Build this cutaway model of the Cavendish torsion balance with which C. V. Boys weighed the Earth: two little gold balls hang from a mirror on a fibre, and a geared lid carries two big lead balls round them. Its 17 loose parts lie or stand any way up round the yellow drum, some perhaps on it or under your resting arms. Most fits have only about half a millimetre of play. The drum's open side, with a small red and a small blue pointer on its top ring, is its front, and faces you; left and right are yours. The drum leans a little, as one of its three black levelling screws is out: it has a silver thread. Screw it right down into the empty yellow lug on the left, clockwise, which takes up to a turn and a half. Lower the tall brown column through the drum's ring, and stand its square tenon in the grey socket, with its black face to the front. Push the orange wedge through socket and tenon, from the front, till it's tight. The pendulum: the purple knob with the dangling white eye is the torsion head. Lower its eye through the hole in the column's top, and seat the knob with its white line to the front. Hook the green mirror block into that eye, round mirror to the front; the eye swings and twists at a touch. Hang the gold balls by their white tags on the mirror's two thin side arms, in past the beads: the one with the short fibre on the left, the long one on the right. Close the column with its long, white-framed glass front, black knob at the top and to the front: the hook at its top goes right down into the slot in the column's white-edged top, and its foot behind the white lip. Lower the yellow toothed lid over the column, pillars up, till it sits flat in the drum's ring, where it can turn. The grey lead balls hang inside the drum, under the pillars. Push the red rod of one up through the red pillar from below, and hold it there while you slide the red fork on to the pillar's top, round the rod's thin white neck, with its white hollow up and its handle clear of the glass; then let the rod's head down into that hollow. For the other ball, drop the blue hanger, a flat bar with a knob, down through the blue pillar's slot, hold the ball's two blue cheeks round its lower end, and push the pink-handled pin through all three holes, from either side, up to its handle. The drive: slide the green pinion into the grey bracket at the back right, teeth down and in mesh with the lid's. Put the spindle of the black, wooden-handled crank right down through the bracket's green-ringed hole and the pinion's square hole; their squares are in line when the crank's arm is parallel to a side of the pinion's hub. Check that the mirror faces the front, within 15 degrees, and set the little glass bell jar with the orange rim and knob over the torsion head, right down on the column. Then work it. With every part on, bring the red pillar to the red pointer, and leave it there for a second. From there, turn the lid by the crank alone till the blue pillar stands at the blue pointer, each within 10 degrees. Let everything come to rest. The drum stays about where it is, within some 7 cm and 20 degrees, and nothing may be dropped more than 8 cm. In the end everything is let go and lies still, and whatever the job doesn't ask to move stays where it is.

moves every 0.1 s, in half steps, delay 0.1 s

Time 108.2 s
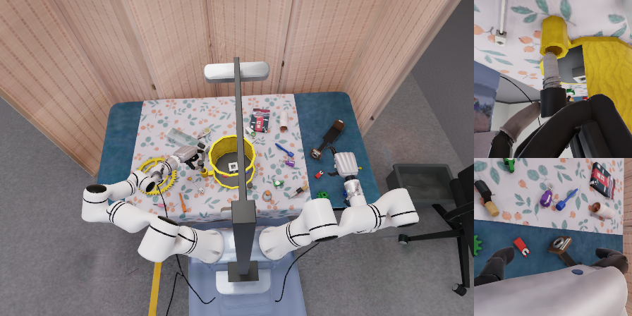C561 R602766390456577547493445583102e624697312 L457780395573563474534499594027e391698322

L504502500507506495500
L506508501513510491500
L504518496510508497500
L506518497
L502522500
L500524500
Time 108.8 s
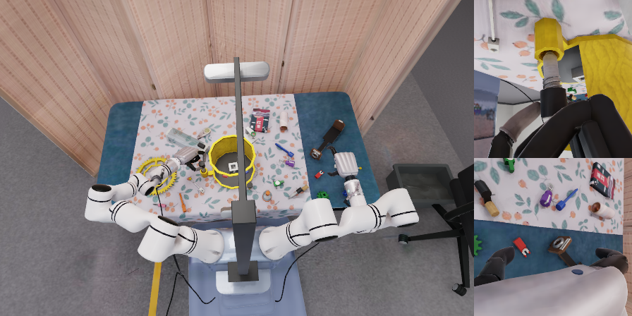C561 R602766390456577547493445583102e624697312 L458784396574562475538492592027e393701324

L502520498
L502516500
L502514500
L502514500
L502514500
